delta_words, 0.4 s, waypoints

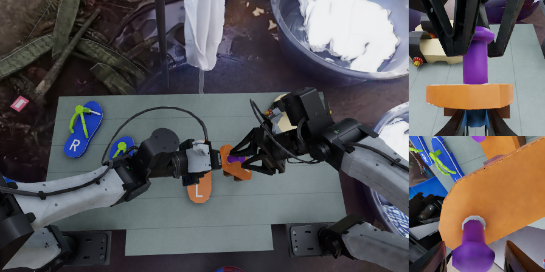R 100 601 144, -76 64 -9, 60 65 -47, 47. L 49 636 142, 89 44 15, 13 7 -99, 17. Camera 883, 2 95 31, 100 -2 0

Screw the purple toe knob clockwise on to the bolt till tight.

R tipaway 31 ccw 26 tipleft 4 close 43 L left 2 down 3 near 1 tipaway 0 close 17
